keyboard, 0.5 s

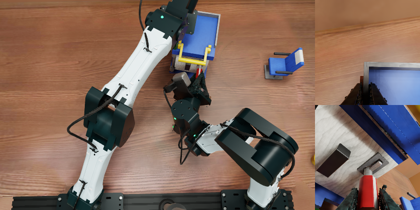R 130 772 360, 30 11 95, 69 -71 -14, 18. L 67 686 525, 13 71 70, 98 0 -18, 5. Camera 899, 0 95 33, 100 0 0

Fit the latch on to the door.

R> d1 w6 x15 L> x5
